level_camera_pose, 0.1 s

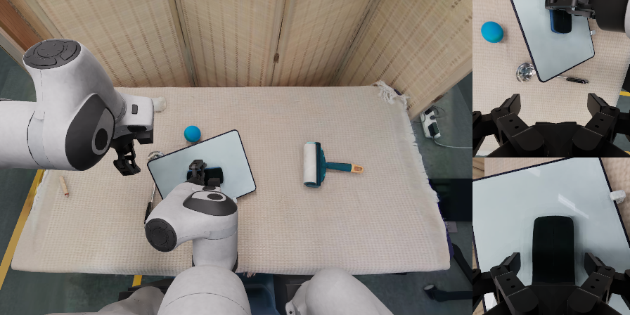R -110 749 237, 12 80 59, 6 59 -81, 80. L -258 579 251, -4 100 -1, 11 -1 -99, 85. Camera 870, -1 92 38, 100 1 0
R473687309512580559506559419080 L435645313496600499511499401085

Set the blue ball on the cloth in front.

R474681306512581558507557418080 L441652325492600496522498402085
